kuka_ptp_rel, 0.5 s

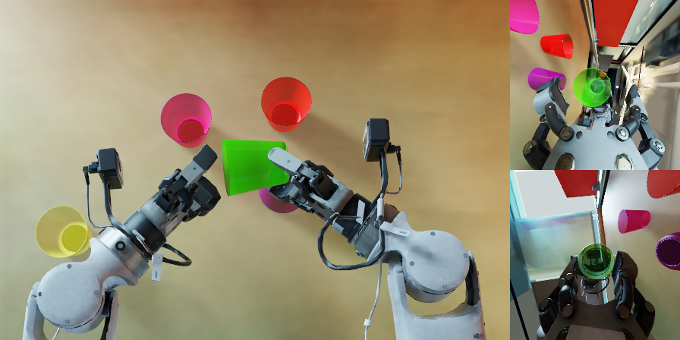R joints -89 -87 88 -104 -2 13 48, 440 -45 197, 63 76 -14, -13 -7 -99, 62. L joints 93 -87 -82 -105 1 10 -37, 439 43 203, 69 -70 -15, 14 -7 99, 107. Camera 226 -5 1174, 21 -1 -98, -5 -100 0

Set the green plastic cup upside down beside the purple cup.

R: PTP_REL {A1 5.30, A2 19.22, A3 3.63, A4 -0.98, A5 -5.94, A6 -8.20, A7 11.90}
R: GRIP(24.5)
L: PTP_REL {A1 3.92, A2 17.99, A3 -4.90, A4 -17.46, A5 11.91, A6 13.38, A7 -4.87}
L: GRIP(108.5)
